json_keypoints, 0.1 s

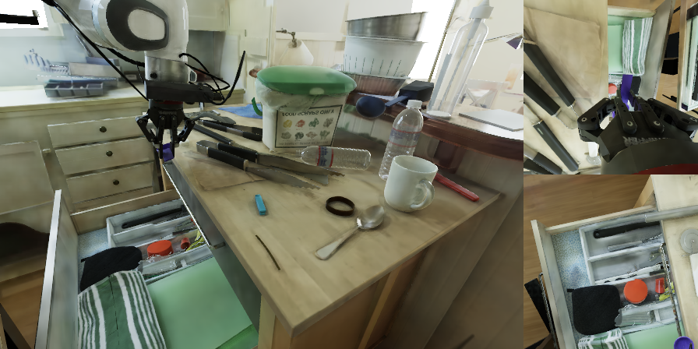R 472 -69 45, -14 2 -99, -95 28 14, 23. Camera 197 -636 312, 66 59 -48, 68 -73 4
{"arm": {"points": [488.3, -70.7, 164.1, 491.8, -74.8, 42.3, 451.4, -62.8, 48.2]}}

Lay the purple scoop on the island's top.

{"arm": {"points": [518.6, -105.1, 178.1, 515.1, -104.6, 57.7, 495.5, -99.1, 60.1]}}
